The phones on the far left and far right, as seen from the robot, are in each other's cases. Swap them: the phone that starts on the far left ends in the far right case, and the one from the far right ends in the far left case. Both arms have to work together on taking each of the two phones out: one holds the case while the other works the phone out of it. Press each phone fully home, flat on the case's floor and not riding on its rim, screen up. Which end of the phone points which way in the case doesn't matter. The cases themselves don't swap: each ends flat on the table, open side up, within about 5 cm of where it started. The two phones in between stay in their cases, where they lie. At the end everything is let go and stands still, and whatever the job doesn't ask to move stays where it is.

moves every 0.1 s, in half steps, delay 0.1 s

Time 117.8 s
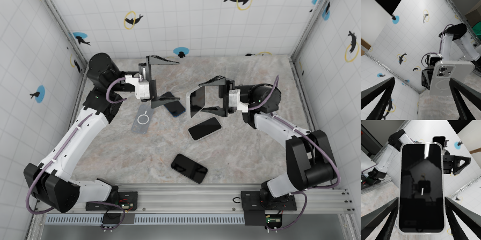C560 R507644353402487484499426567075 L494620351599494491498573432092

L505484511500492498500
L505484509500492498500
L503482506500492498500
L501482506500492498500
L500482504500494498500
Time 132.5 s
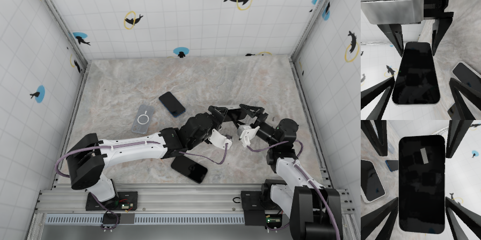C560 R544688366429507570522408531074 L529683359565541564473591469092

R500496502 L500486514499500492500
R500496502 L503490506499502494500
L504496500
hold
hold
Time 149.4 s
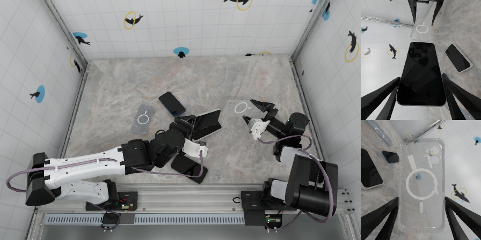C560 R556692374432509573528411537075 L501671347551540576489591459071

R505510540472512516490 L437536516472486489490
R505510540472512516490 L437538516472486489490
R505510544470514516490 L429538515470482488490
R506512546468514518490 L429540511468480486490
R503512540472512516490 L438540506470484488490
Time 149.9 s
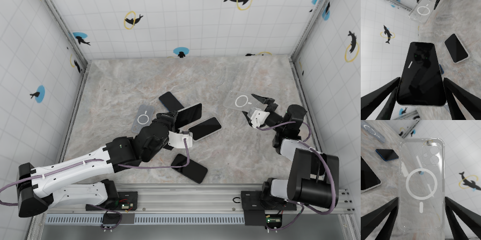C560 R557694381437517576539422549075 L487674351544545577504585448071

R503514540470514516490 L436544502470482486490
R501514542468516516490 L433548498468480484490
R500510536471514514490 L443544497472484487490
R501516538469516514490 L441544493470482486490
R501522540466518516490 L438550490468480482490
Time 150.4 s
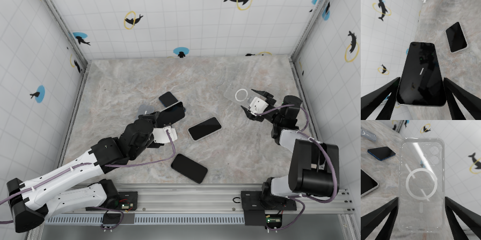C560 R558697389443526578551437559075 L472679354536551578522576439071

R500518534471514514490 L450546488472484485490
R500518536469516514490 L445548483470480484490
R501520538467520514490 L443552479469478480490
R496514531475514511490 L456544483474484485490
R498520532473518511490 L453550478472480483490
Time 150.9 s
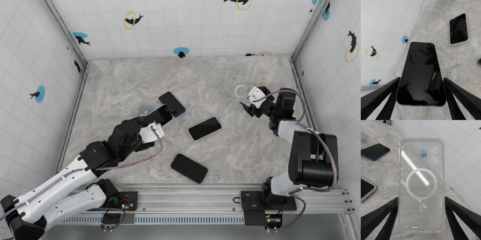C560 R559702396449538577563455564075 L460684352530557577542565436071

R498526534467522512490 L453552476469478480490
R497530543463526513490 L440562469467472474490
R497532543461528513490 L437564464464468472490
R498538536459530513490 L446564458464468472490
R498540534459532511490 L452566456464470470490
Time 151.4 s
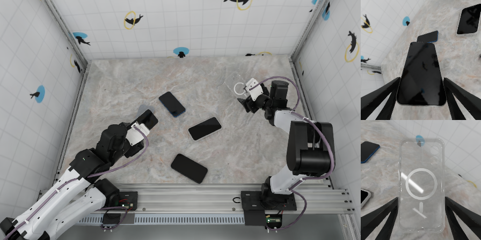C560 R559707403458552574575475561075 L447692349522562575564549441071

R498542531459534509490 L456568455464468470490
R496542529459536507490 L458568453464466470490
R497544525460538505490 L466566450466468468490
R499546520460540503490 L468566450466468468490
R500546516462540501490 L471568449468466468490
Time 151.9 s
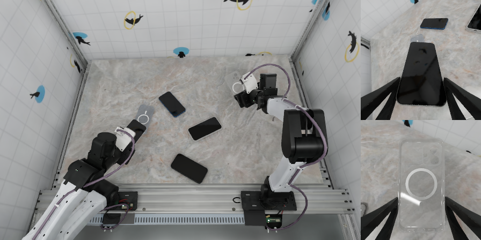C560 R558716409470569566588493547075 L436700343516568572585528455071

R500546514462542499490 L477568448468468466490
R499544510463542497490 L489560463470472467490
R501544506465542494490 L495548478472474469490
R502544500469536492490 L510532499477484475490
R503542494475528491490 L517522510483492480490
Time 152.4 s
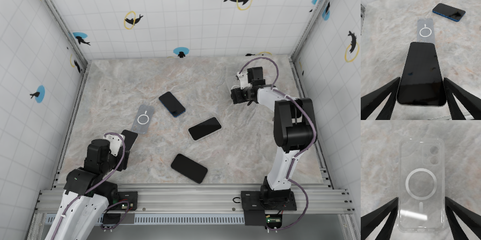C560 R557724412486583554597500525075 L430709338511573567597508475071

R503532492481520494490 L520516514488498483490
R503526492487512496490 L520506516494502487490
R500520498492506497490 L518502514499504488490
R496518500496502497490 L518502512497506490490
R494518503496498497490 L517502508497506492490
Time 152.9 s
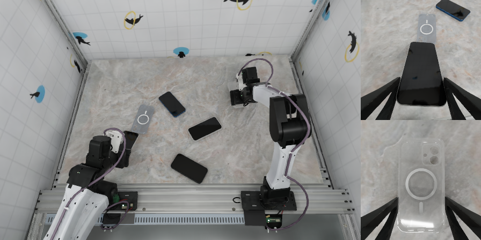C560 R558730411494589545599500513075 L431711340512576564598502480071

R494518501 L517504506497506492490
R492518501496496497490 L515502504497506494490
R492512503 L514502502497506494490
R492508503 L514504502495506495490
R491502505 L512504501495506495490
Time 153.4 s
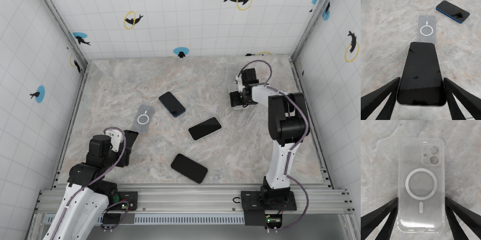C560 R559733410495590542599499512075 L431711341512576564598501480071

R491500505 L512504501495506495490
R491500505 L514502500497506494490
R491500505 L514502500497508494490
R491500505 L514504500497506494490
R491500505 L514504500497506494490
R493502505 L514504500497508494490
R496502502 L512504501497506494490
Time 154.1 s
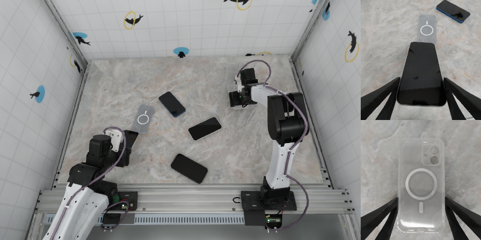C560 R558733410495590543599499513075 L431711341512576564598501481071

L512504501497508494490
L514504500497508494490
L514504500497508494490
L514502500498508496490
L514504500498508496490
L514502500498508496490
L512504501498506496490
L512504501498506496490
L512504501498506496490
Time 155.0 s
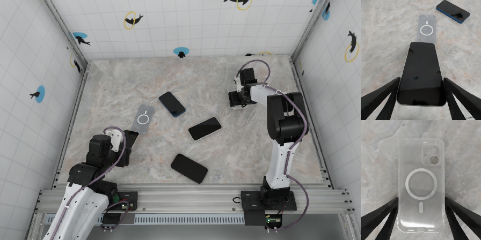C560 R558733411495590542599499514075 L431711341512576564598500481071

L512504501498508496490
L512504501498508496490
L512504501498506496490
L512504501498508496490
L510504501496506497490
R500500500500500500519 L510504501496506497490
R500500500500500500519 L512504499496508497490
